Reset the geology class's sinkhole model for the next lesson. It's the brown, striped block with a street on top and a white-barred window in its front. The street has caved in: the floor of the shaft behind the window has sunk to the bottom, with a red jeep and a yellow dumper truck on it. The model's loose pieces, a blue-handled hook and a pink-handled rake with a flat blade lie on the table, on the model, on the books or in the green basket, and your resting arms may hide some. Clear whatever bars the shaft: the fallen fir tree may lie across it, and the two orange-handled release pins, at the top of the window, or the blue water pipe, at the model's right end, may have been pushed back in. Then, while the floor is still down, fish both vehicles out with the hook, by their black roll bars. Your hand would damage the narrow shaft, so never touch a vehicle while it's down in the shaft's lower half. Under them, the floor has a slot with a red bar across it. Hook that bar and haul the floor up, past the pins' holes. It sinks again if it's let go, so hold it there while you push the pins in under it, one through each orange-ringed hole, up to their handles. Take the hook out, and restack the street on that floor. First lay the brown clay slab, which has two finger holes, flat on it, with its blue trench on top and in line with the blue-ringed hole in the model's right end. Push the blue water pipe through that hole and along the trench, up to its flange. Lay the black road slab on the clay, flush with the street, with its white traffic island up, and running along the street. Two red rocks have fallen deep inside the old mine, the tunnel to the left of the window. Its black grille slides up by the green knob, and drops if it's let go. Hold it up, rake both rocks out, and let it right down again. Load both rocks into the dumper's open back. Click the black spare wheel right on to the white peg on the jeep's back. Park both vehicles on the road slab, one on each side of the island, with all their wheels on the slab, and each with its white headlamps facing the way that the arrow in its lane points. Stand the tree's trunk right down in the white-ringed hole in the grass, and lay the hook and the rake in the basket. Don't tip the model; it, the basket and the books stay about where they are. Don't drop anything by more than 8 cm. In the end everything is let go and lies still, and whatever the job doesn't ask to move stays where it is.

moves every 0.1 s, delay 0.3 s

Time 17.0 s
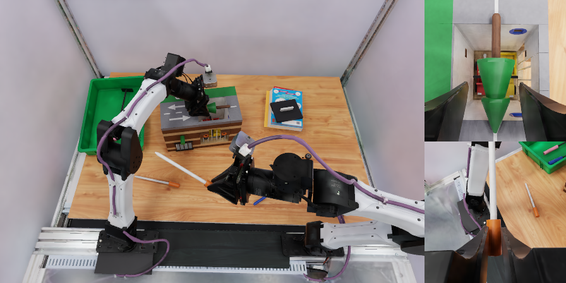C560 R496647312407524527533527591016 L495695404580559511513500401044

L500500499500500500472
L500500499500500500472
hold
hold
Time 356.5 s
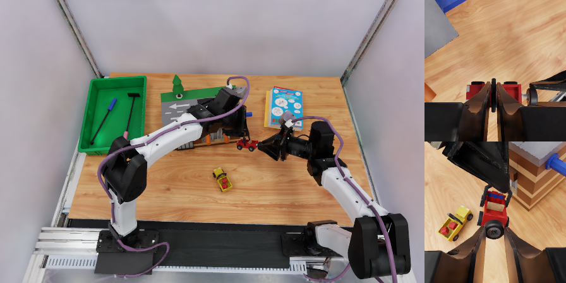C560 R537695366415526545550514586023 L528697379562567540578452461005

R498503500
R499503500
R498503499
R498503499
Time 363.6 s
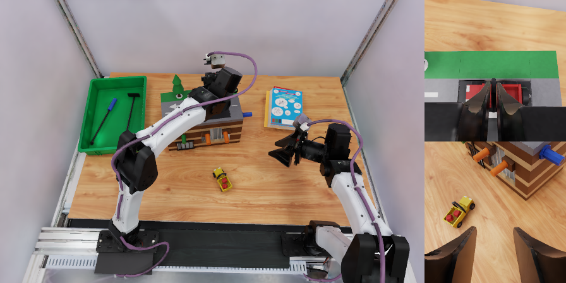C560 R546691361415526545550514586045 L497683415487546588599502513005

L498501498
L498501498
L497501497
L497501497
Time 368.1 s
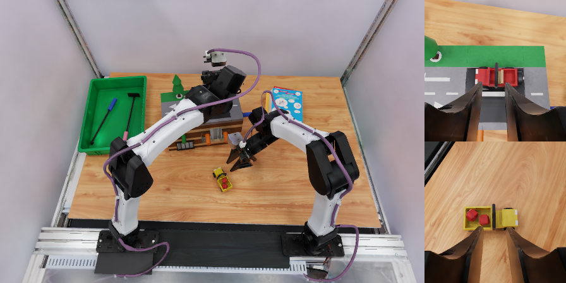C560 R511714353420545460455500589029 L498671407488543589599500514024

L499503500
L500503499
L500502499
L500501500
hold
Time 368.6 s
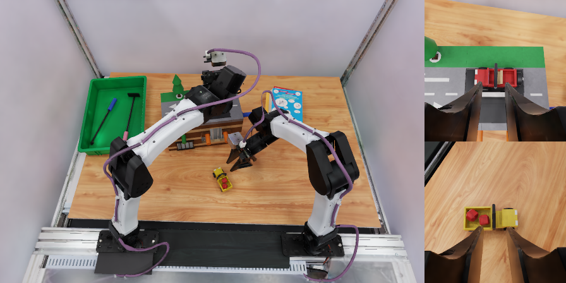C560 R511713353420545460455500589029 L498671407488543589599500514024

hold
hold
hold
R494505498
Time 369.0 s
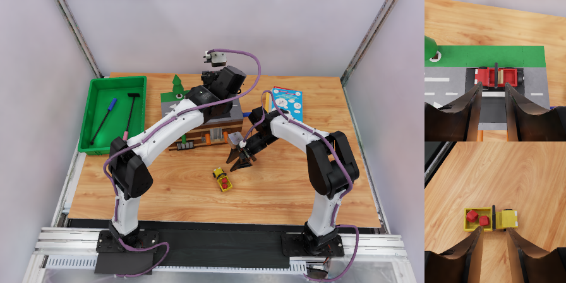C560 R511713353420545460455500589029 L498671407488543589599500514024

R488509494
R482516490
R480522485
R485522489498502499500
R490521495
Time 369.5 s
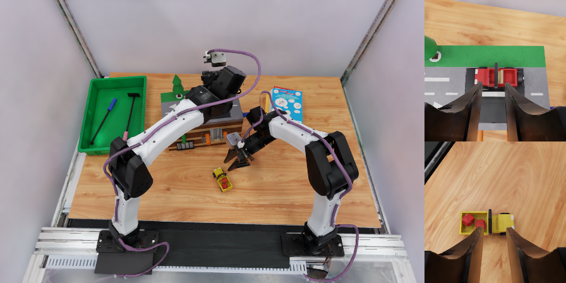C560 R507714353420544460454498589029 L498671407488543589599500514024

R496518501500503499500
R501518501500503499500
R503516499499502498500
R504513497498501498500
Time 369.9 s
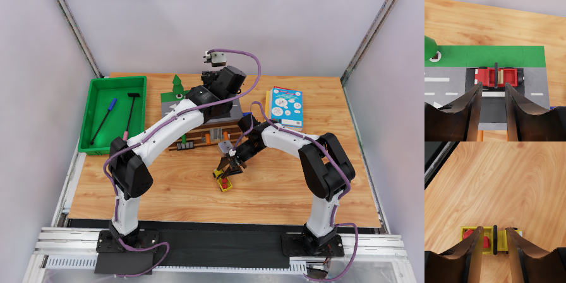C560 R502719350420544459454499589029 L498671407488543589599500514024

R504510497498501498500
R504508496498501498500
R504507496
R504506496
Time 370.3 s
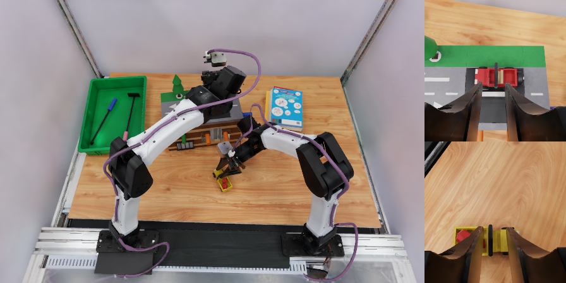C560 R502722350420544460455499589029 L498671407488543589599500514024

R504506496
R503504497
R502502499
hold
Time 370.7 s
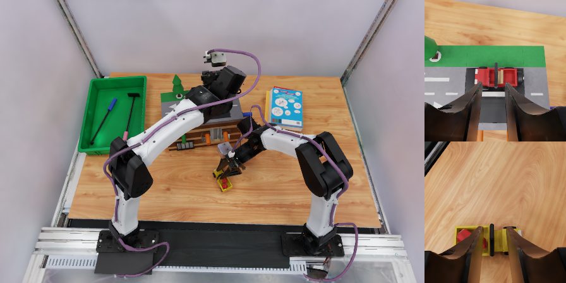C560 R503723349420544460455500589029 L498671407488544589599500514024

hold
hold
hold
hold
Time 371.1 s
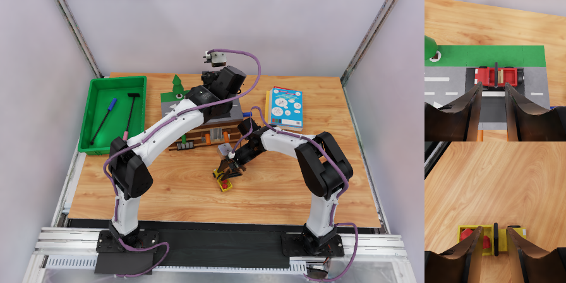C560 R503723349420544459455501589029 L498672407488544589599500513024

R501500501501500499472
R501500501501500499472
R501500501501500499484
hold
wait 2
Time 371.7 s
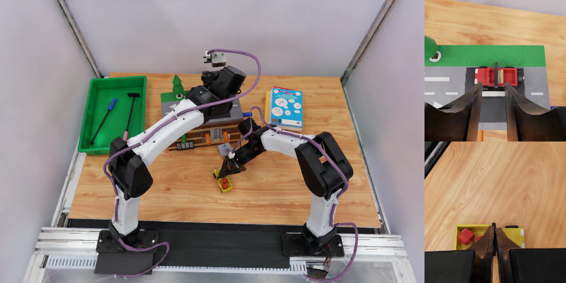C560 R503723349420544459455501589005 L498672407488544589599500513024

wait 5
R501487501 L490497492500501499500
R501475501 L480493484499501498500
R507456503501510500496 L465488472499502497500
R512439506501519503496 L456479465501503495500
R520429507500532504496 L449477462501503494500
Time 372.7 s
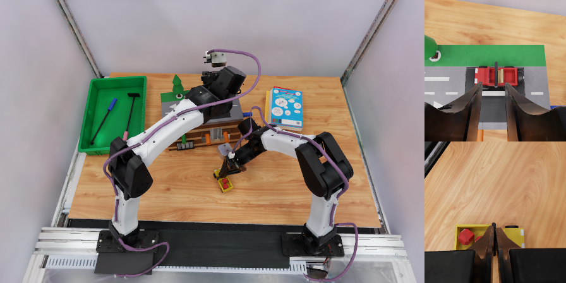C560 R504723349421546460456502590005 L497673405488545588599501512024

R526429510498541504496 L450477463502503493500
R527435517496547504496 L454482465501503494500
R525438523494550504496 L457490465499504495500
R518445533494552504496 L461495468497504497500
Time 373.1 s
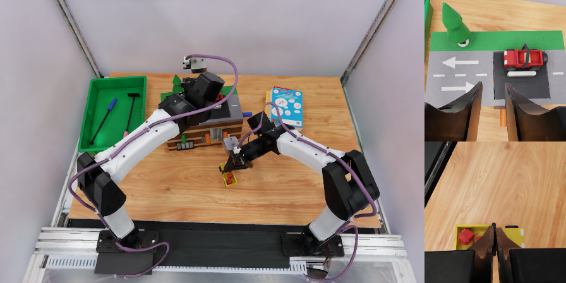C560 R510703348414547481477496597005 L481664393493545589599495511024

R514451541493554504496 L464500470496504498500
R505459555494555505496 L473504476496504500500
R496458565496556506496 L480509481495504501500
R485457578501555507496 L491513490495503502500
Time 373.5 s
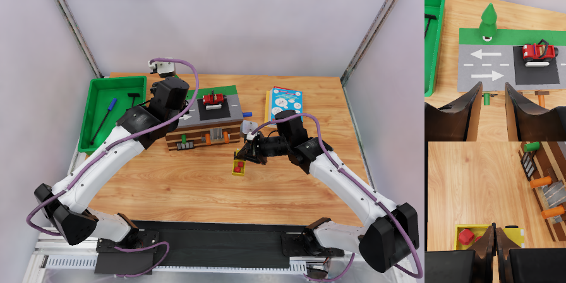C560 R518685353414546523524497597005 L467656382498543590599487509024

R480460587503555507496 L497515497495503503500
R477467591504554507496 L501516500495502503500
R477470590505552507496 L501516501496501503500
R477471584507549507496 L501515502497501503500
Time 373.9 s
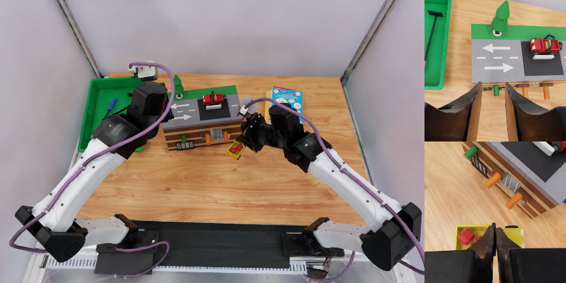C560 R515677369435550557566500575005 L462654377500543590599486507024

R479473577507547507496 L501514502497501503500
R482487554506537507496 L501511502
R485501534504529506496 L501504503
R491510514503519504496 L501502503
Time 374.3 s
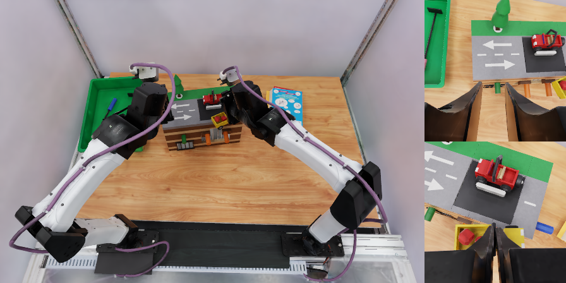C560 R505672394466549580592498540005 L461657377500546589599488506024

R491506507504512505496 L501502502
R493498506505507505496 L502501501
R494494507505505506496
R494494508505504505496 L501498501
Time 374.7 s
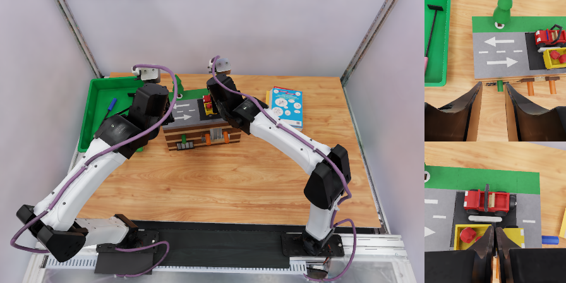C560 R502676399483549586598497520005 L461658377500547588599489505024

R494495508505504505496 L501498501
R494495508505503505496
R493495507504503505496
R493496507504502505496
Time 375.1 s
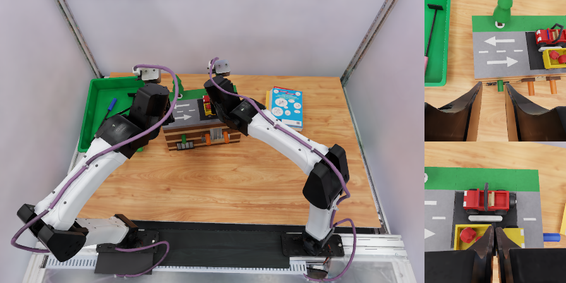C560 R502676399485548586598498518005 L462659377500547588599489505024

R494498505503501503496
R495499504502500502496
R497501502
R499502501
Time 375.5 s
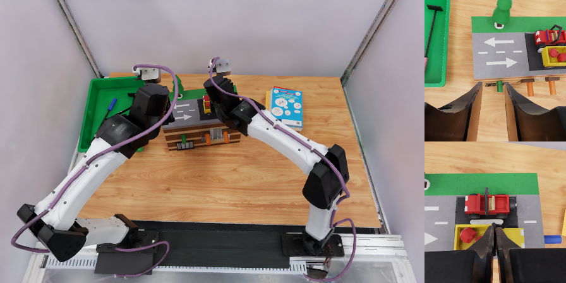C560 R501674401486545588599501516005 L462658377500547588599489505024

R500502500
R500502500
hold
hold
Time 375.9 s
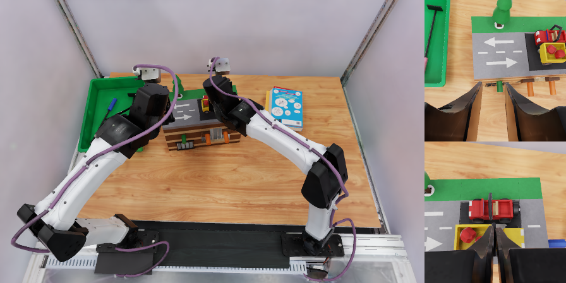C560 R500674401485544589599502516005 L462658377500547588599489505024

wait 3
R500503498
R499505497500500498496
R499508497
R499510498
R500510499
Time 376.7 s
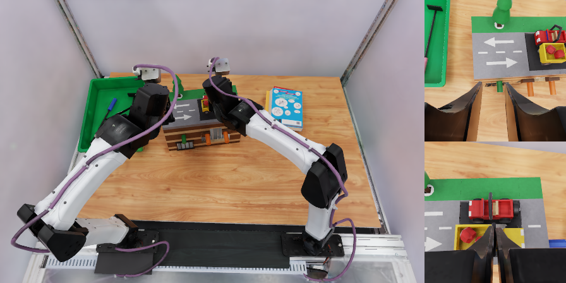C560 R500675401485544589599501516005 L462658377500547588599489505024

R501509501
R500507501
R500505502
R500503502
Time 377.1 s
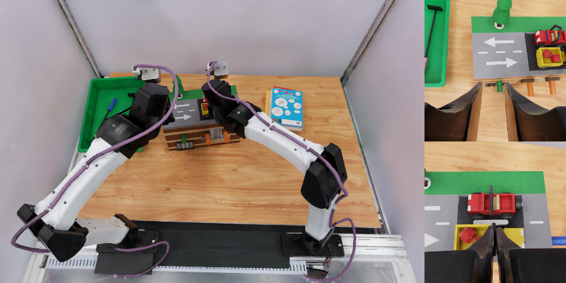C560 R500679400486546588599500516005 L462658377500547588599489505024

R500503501
hold
hold
hold
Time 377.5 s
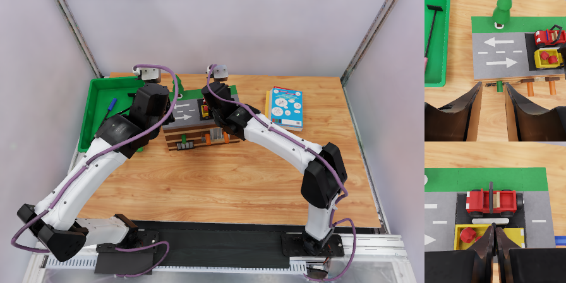C560 R500681401485545588599500516005 L462658377500547588599489505024

hold
hold
hold
hold
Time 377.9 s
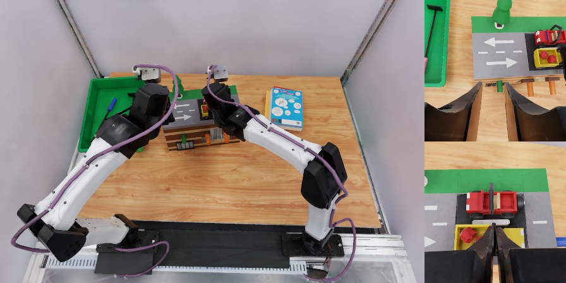C560 R500681401486544589599500516005 L462658377500547588599489505024

hold
R501500499500499499521
R501500499499499499521
R502499499499499499518
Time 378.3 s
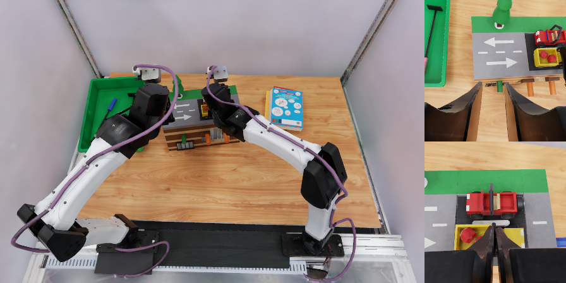C560 R500681401486543589599500515005 L462658377500547588599489505024

R501496500
R500496500
R500496500
R500495500
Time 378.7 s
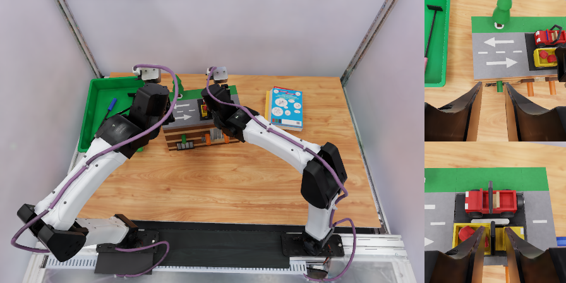C560 R500682401486544589599499516024 L462658377500547588599489505024

R501487494
R501478488
R502465481
R502453474502500503500
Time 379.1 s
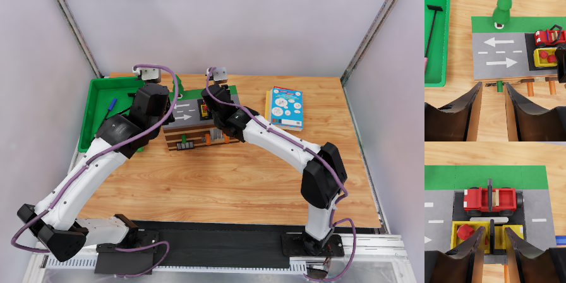C560 R500683400487546588599498516024 L462658377500547588599489505024

R501445475503501504500
R503445480503502503500
R506456489502504502500
R507471494500504500500
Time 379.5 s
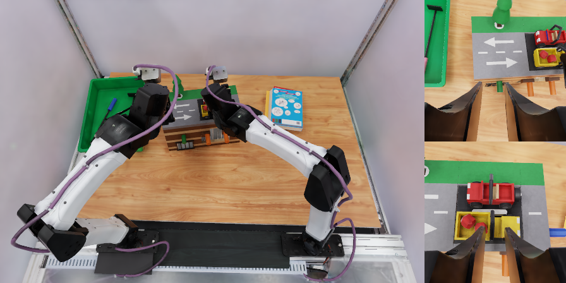C560 R500674395484546587598498519024 L462658377500547588599489505024

R507487496499504499500
R505497497499504499500
R503503499499503499500
R501502500500503500500
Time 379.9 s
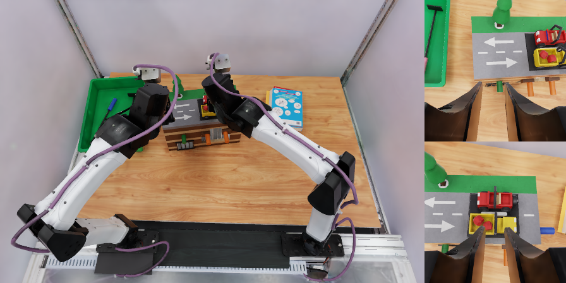C560 R501661392483544588598500519024 L462658377500547588599489505024

R501501501501503501500
R500500501501503501500
R500500501501503501500
hold
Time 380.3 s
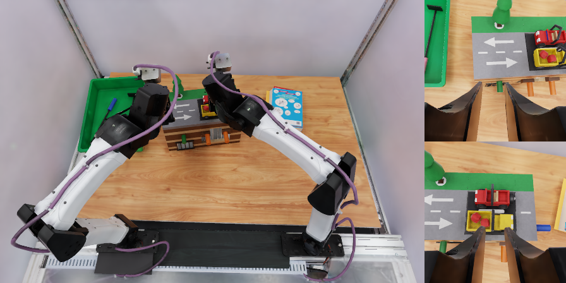C560 R501662392484545588598499519024 L462658377500547588599489505024

hold
R499501501
R499501501
R498501501
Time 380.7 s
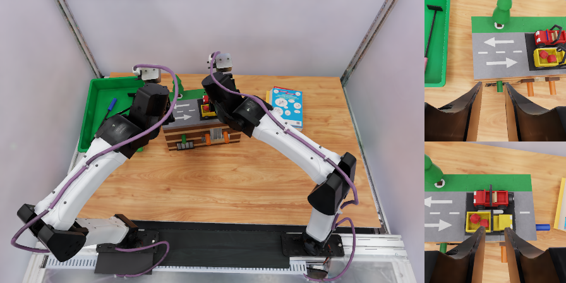C560 R502662392486544589599499516024 L462658377500547588599489505024

R498501501
R498502501
R498501501
R498502501
R498501501
R499501501
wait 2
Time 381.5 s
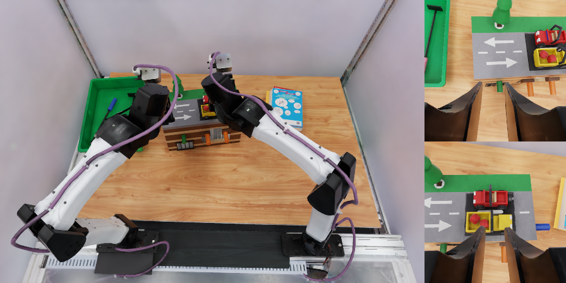C560 R502662392486544589599499516024 L462658377500547588599489505024

hold
hold
hold
hold
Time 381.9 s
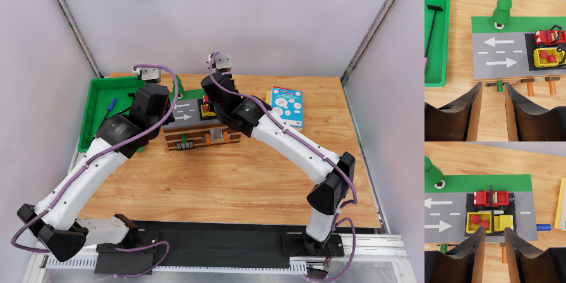C560 R501662392486544589599499516024 L462658377500547588599489505024

done
